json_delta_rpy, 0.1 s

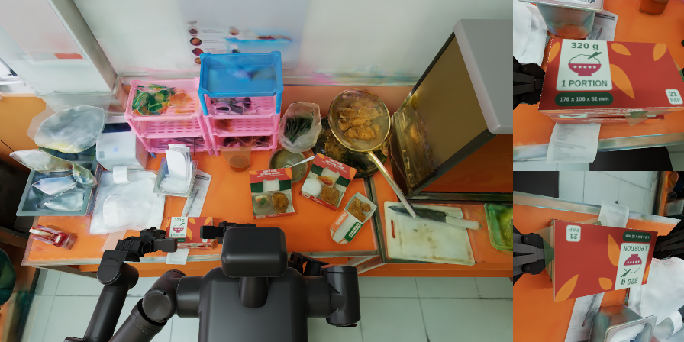R 248 157 85, 17 55 -82, 98 1 21, 0. L 242 367 91, 43 -20 -88, -90 0 -44, 0. Camera -33 -9 1300, 42 0 -91, 1 -100 0

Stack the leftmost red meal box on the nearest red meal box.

{"right": {"position": {"x": -0.1, "y": -1.0, "z": -0.2}}, "left": {"position": {"x": -0.1, "y": 0.9, "z": -0.1}}}
